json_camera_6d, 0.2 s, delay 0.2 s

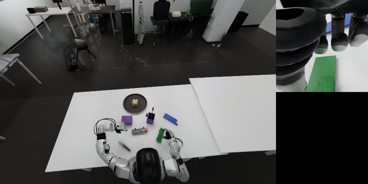R 220 372 990, -61 34 72, -30 74 -60, 39, tips -9 -75 133, -9 -127 132, 4 -79 86, 19 -84 84, 33 -87 74. L -129 335 949, 3 64 77, 95 -26 18, 32, tips -13 74 135, -14 119 134, -1 79 85, 14 83 83, 28 83 77. Camera 1062, -2 -64 -77
{"right": {"position": [0.220, 0.372, 0.990], "rotation": [0.736, 0.580, 0.349, -0.297, 0.740, -0.604], "gripper": 0.039, "thumb": [-0.009, -0.075, 0.133], "index": [-0.009, -0.127, 0.132], "middle": [0.004, -0.079, 0.086], "ring": [0.019, -0.084, 0.084], "little": [0.033, -0.087, 0.074]}, "left": {"position": [-0.129, 0.335, 0.949], "rotation": [-0.319, -0.720, 0.617, 0.947, -0.263, 0.184], "gripper": 0.032, "thumb": [-0.013, 0.074, 0.135], "index": [-0.014, 0.119, 0.134], "middle": [-0.001, 0.079, 0.085], "ring": [0.014, 0.083, 0.083], "little": [0.028, 0.083, 0.077]}}

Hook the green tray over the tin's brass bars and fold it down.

{"right": {"position": [0.239, 0.386, 0.994], "rotation": [0.687, 0.648, 0.328, -0.391, 0.711, -0.584], "gripper": 0.038, "thumb": [-0.009, -0.075, 0.133], "index": [-0.009, -0.127, 0.132], "middle": [0.004, -0.079, 0.086], "ring": [0.019, -0.084, 0.084], "little": [0.033, -0.087, 0.074]}, "left": {"position": [-0.129, 0.335, 0.950], "rotation": [-0.320, -0.720, 0.616, 0.947, -0.263, 0.183], "gripper": 0.035, "thumb": [-0.013, 0.075, 0.135], "index": [-0.014, 0.119, 0.134], "middle": [-0.001, 0.079, 0.085], "ring": [0.014, 0.083, 0.083], "little": [0.028, 0.083, 0.077]}}
